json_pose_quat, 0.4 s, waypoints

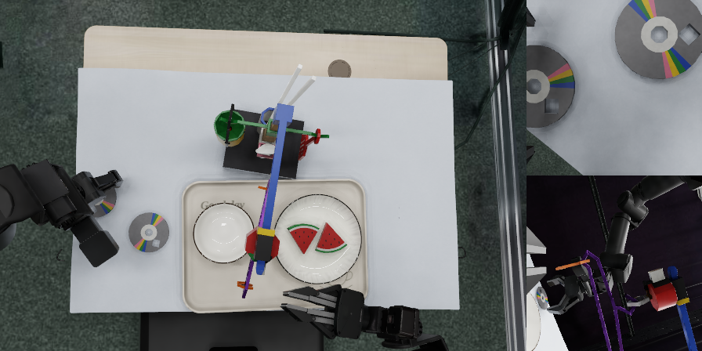R 126 -92 153, 27 95 18, 94 -21 -28, 13. L 301 284 12, 0 0 -100, -57 82 0, 100. Camera 298 16 867, 6 -8 -100, 1 -100 8
{"right": {"position": [0.126, -0.092, 0.153], "rotation": [0.545, -0.562, -0.311, -0.539], "gripper": 0.013}, "left": {"position": [0.301, 0.284, 0.012], "rotation": [0.002, 0.299, -0.954, -0.001], "gripper": 0.100}}

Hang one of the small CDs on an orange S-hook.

{"right": {"position": [0.126, -0.093, 0.153], "gripper": 0.014}, "left": {"position": [0.300, 0.285, 0.000], "rotation": [0.003, 0.298, -0.955, -0.002]}}
